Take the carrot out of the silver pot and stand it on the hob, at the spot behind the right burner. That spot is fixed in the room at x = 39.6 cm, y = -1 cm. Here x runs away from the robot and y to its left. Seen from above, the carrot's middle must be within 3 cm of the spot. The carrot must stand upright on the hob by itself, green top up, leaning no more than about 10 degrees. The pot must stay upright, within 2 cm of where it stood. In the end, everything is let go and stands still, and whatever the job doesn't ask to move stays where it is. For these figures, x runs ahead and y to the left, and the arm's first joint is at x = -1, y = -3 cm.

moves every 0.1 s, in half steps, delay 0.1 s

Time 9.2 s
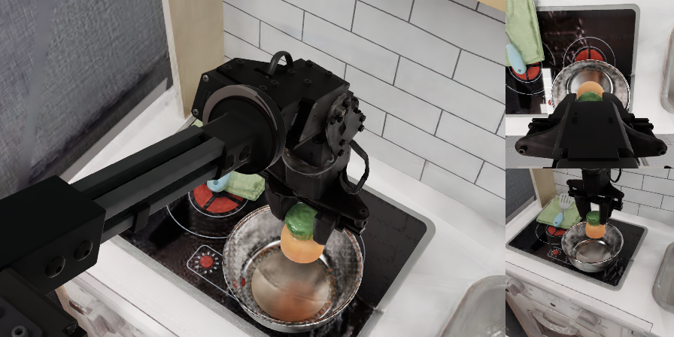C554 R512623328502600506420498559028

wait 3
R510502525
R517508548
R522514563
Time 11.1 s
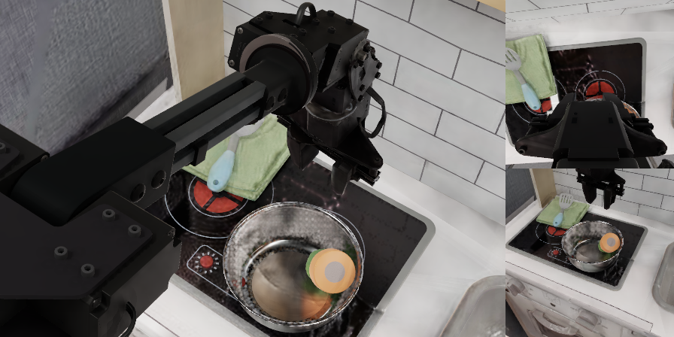C554 R517625340503600507426497568035

R498496446509538505505
R499500452509538505500
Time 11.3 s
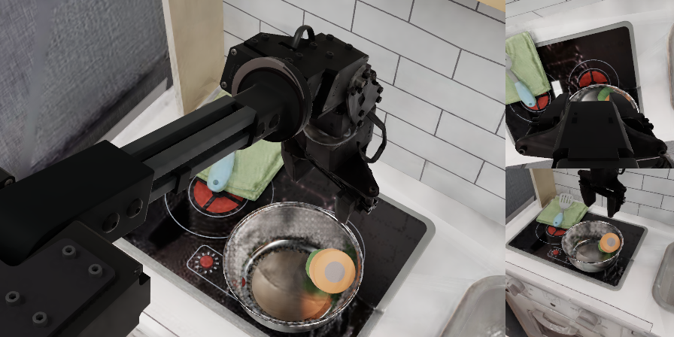C554 R516624334503600509436495576045

R499504456509538505500
R498506460509538505500
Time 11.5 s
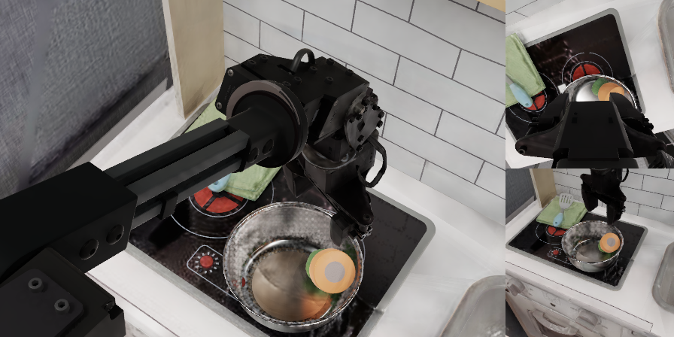C554 R516625330503599510446493584045

R499510464509538505500
R499512470509538505500
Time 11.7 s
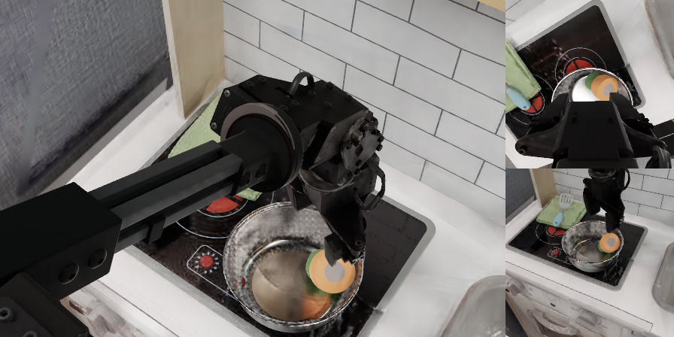C554 R515625326503599512457490590045

R500516476509540505500
R501516482509536505500
